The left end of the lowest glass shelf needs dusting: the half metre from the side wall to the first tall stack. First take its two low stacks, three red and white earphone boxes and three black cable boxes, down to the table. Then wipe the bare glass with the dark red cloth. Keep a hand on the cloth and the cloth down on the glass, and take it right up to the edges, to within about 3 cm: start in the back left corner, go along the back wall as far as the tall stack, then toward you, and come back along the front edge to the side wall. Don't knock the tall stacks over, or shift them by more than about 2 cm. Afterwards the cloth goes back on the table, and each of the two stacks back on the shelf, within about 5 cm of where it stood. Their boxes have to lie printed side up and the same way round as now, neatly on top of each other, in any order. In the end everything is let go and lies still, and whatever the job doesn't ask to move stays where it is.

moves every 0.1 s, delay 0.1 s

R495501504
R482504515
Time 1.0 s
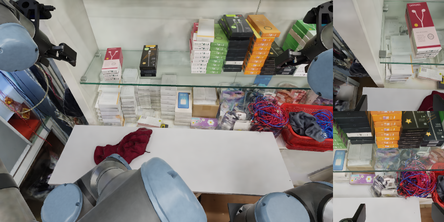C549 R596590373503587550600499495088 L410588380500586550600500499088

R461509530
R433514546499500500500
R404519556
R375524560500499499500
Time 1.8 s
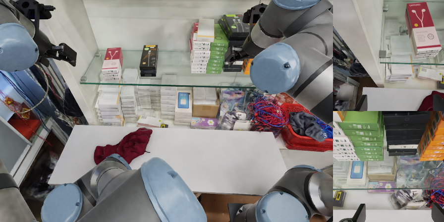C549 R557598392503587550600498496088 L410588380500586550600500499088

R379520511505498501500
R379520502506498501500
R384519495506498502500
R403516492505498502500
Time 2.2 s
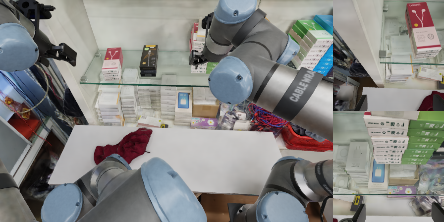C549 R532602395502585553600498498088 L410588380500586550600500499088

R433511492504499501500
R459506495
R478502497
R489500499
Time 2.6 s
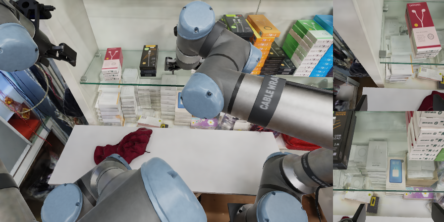C549 R513605393501583556600499499088 L410588380500586550600500499088

R495499500
R498499500
hold
hold
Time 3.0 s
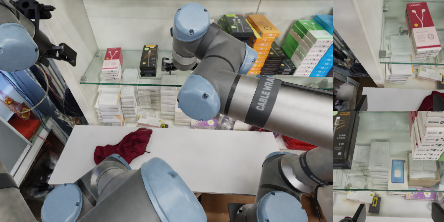C549 R511605392501583556600500499088 L410588380500586550600500499088

hold
R495499504
R481497514499500500500
R461496530
R440496548498500500500
R422501564497500500500
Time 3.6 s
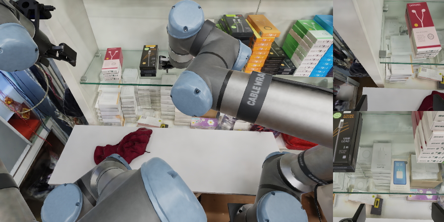C549 R506604397501583556600499499088 L410588380500586550600500499088

R412509575496500500500
R411517579496499501500
R420523574497499501500
R438522560
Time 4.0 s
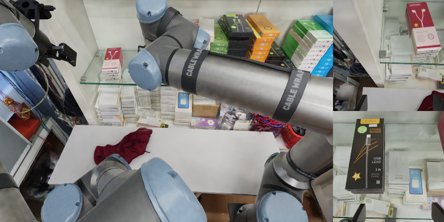C549 R487605412501584554600499499088 L410588380500586550600500499088

R459517541
R476511524
R488507513
R494504506
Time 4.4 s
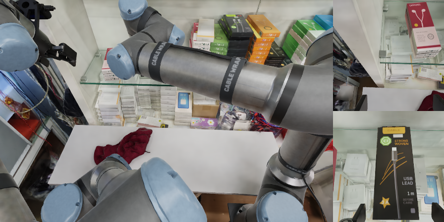C549 R475610423500585553600500499088 L410588380500586550600500499088

R498502503
R499501501
hold
hold
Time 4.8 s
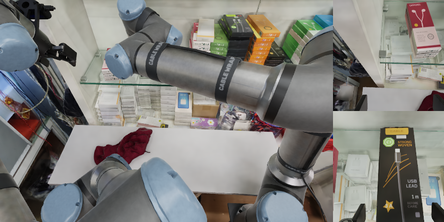C549 R474610424500585552600500500088 L410588380500586550600500499088

hold
R501505503
R502510507500501500500
R503515510
R503515509
R503517510
R502518511
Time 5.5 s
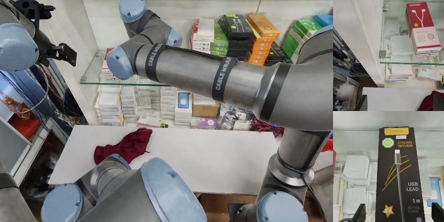C549 R475613426500585553600500499088 L410588380500586550600500499088

R502519512
R501520513
R501521513
R501521513
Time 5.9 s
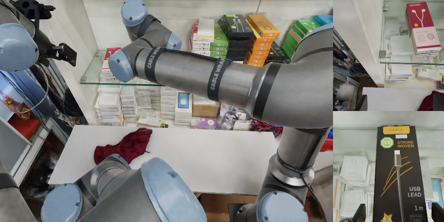C549 R475617430500585553600500499088 L410588380500586550600500499088

R501522513
R501522513
R501522513
R501521513
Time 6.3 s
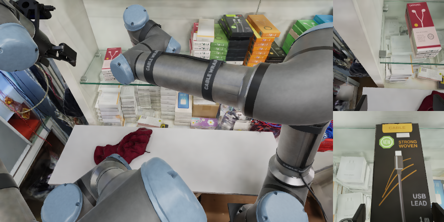C549 R475622433500585553600500499088 L410588380500586550600500499088

R501520512
R501515509499500499460
R501510506499500499460
R501506503500500499460
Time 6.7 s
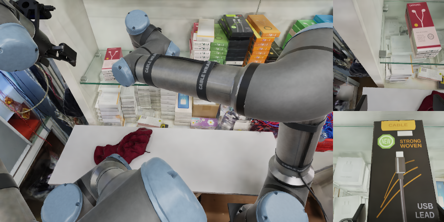C549 R475627436501585552600500499088 L410588380500586550600500499088

R501502501
R501501500500500500460
R501503499500500500460
R501503499500500500460
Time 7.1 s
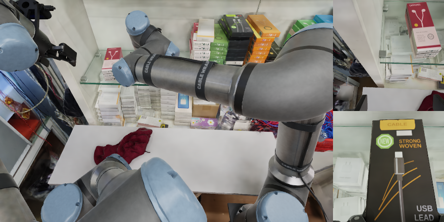C549 R475627436501585553600500499071 L410588380500586550600500499088

R501503499500500500460
R501502499
R501502499
R501502499
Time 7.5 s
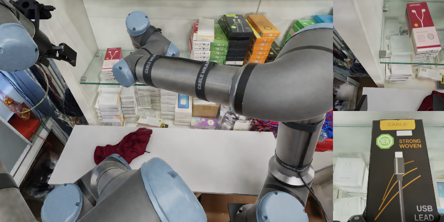C549 R475627436500585553600501499071 L410588380500586550600500499088

R501502499
R501493490
R500484481
R500478473
R500474468
R501480474
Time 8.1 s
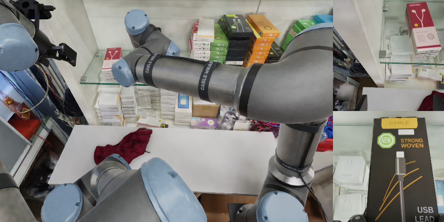C549 R475624433500585552600500499070 L410588380500586550600500499088

R501486481
R501492489
R501496494
R501498496
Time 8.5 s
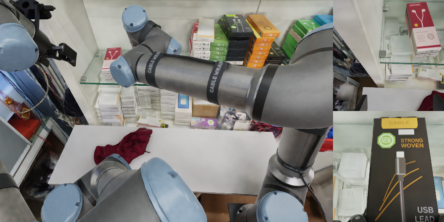C549 R475620428500585552600500499070 L410588380500586550600500499088

R501499498
hold
hold
hold
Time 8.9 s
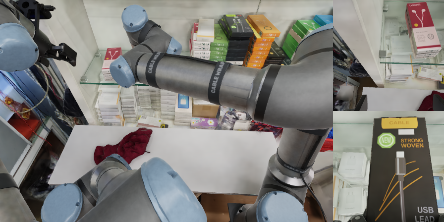C549 R475620427501585553600500499070 L410588380500586550600500499088

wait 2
R501500497499501500490
R503497488498502500490
R507494474497504501490
R512490457496507501490
R520487439495510502490
R529484424494513502490
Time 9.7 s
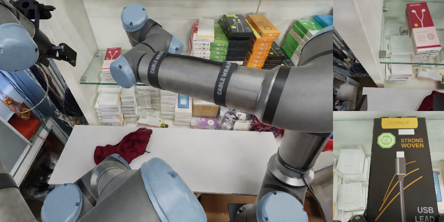C549 R477618420502586550600501495070 L410588380500586550600500499088

R539483411494516502490
R551484401494518501490
R562487395494520500490
R573491393495522500490
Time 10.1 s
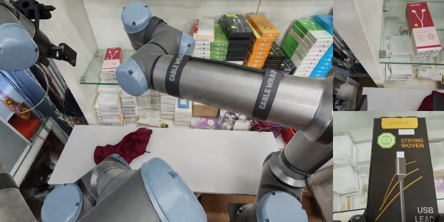C549 R487614398507589545598501481070 L410588380500586550600500499088

R559494418497517499490
R566498421498518499490
R573502423499519498490
R585506422501521498490
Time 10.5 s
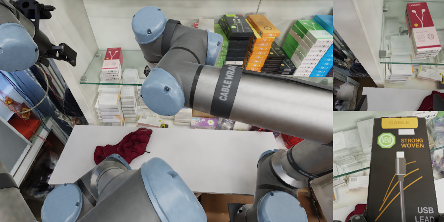C549 R501612379514590541595500467070 L410588380500586550600500499088

R593510423502522497490
R597513429503522497490
R596517438504521496490
R591519449505519496490
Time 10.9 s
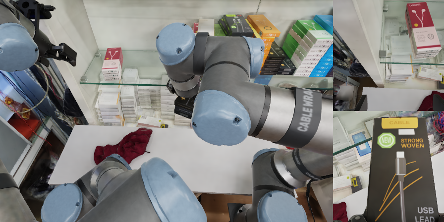C549 R522614361523589539587499451070 L410588380500586550600500499088

R582519459506517497490
R571519468506514497490
R557516476505511498490
R541512484504508498490
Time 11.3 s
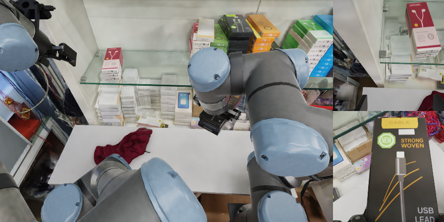C549 R545619349532587539578499438070 L410588380500586550600500499088

R526508491503505499490
R515505495502503499490
R508503498
R504501499
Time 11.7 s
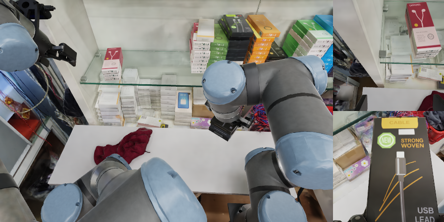C549 R551621347534585539576500435070 L410588380500586550600500499088

hold
hold
hold
R498504500
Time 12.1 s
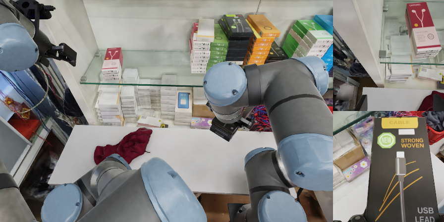C549 R551621347535585540575500434070 L410588380500586550600500499088

R495514503500501500490
R491529506
R487548510500503500490
R487566513499503500490
R490583516499504500490
